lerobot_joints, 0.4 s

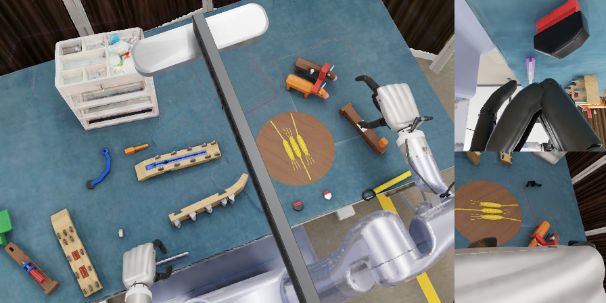R joints 4 -65 8 -93 -82 85 5, 352 -419 216, 52 54 -66, 83 -14 54, 96, tips -20 76 137, -31 154 143, -31 74 86, -43 74 67, -58 71 57. L joints -3 -102 8 -103 74 71 37, 194 140 23, -2 -77 -64, 100 -3 1, 31, tips 21 95 119, 44 117 142, 34 77 77, 47 83 63, 62 81 51. Camera -24 59 1262, 33 -12 -94, -35 -94 0
{"right_j1.pos": 4.1, "right_j2.pos": -64.5, "right_j3.pos": 7.8, "right_j4.pos": -93.3, "right_j5.pos": -82.2, "right_j6.pos": 84.9, "right_j7.pos": 4.8, "right_grip.pos": 100, "right_thumb_x.pos": -19.9, "right_thumb_y.pos": 75.9, "right_thumb_z.pos": 136.5, "right_index_x.pos": -30.5, "right_index_y.pos": 154.2, "right_index_z.pos": 142.9, "right_middle_x.pos": -31.2, "right_middle_y.pos": 74.1, "right_middle_z.pos": 86.0, "right_ring_x.pos": -42.6, "right_ring_y.pos": 74.2, "right_ring_z.pos": 67.1, "right_little_x.pos": -58.4, "right_little_y.pos": 71.2, "right_little_z.pos": 57.1, "left_j1.pos": -2.6, "left_j2.pos": -101.5, "left_j3.pos": 7.7, "left_j4.pos": -103.2, "left_j5.pos": 73.7, "left_j6.pos": 71.2, "left_j7.pos": 36.8, "left_grip.pos": 33, "left_thumb_x.pos": 20.5, "left_thumb_y.pos": 94.6, "left_thumb_z.pos": 118.8, "left_index_x.pos": 44.3, "left_index_y.pos": 116.7, "left_index_z.pos": 141.8, "left_middle_x.pos": 33.7, "left_middle_y.pos": 76.9, "left_middle_z.pos": 77.0, "left_ring_x.pos": 46.7, "left_ring_y.pos": 83.5, "left_ring_z.pos": 62.6, "left_little_x.pos": 61.6, "left_little_y.pos": 80.7, "left_little_z.pos": 51.3}

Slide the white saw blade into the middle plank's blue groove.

{"right_j1.pos": 4.1, "right_j2.pos": -64.5, "right_j3.pos": 7.8, "right_j4.pos": -93.3, "right_j5.pos": -82.2, "right_j6.pos": 84.9, "right_j7.pos": 4.8, "right_grip.pos": 100, "right_thumb_x.pos": -19.9, "right_thumb_y.pos": 75.9, "right_thumb_z.pos": 136.5, "right_index_x.pos": -30.5, "right_index_y.pos": 154.2, "right_index_z.pos": 142.9, "right_middle_x.pos": -31.2, "right_middle_y.pos": 74.1, "right_middle_z.pos": 86.0, "right_ring_x.pos": -42.6, "right_ring_y.pos": 74.2, "right_ring_z.pos": 67.1, "right_little_x.pos": -58.4, "right_little_y.pos": 71.2, "right_little_z.pos": 57.1, "left_j1.pos": -2.3, "left_j2.pos": -104.7, "left_j3.pos": 7.3, "left_j4.pos": -100.7, "left_j5.pos": 73.0, "left_j6.pos": 71.2, "left_j7.pos": 37.5, "left_grip.pos": 31, "left_thumb_x.pos": 20.6, "left_thumb_y.pos": 94.6, "left_thumb_z.pos": 118.9, "left_index_x.pos": 44.3, "left_index_y.pos": 116.8, "left_index_z.pos": 141.8, "left_middle_x.pos": 33.7, "left_middle_y.pos": 76.9, "left_middle_z.pos": 77.0, "left_ring_x.pos": 46.7, "left_ring_y.pos": 83.5, "left_ring_z.pos": 62.6, "left_little_x.pos": 61.6, "left_little_y.pos": 80.7, "left_little_z.pos": 51.3}
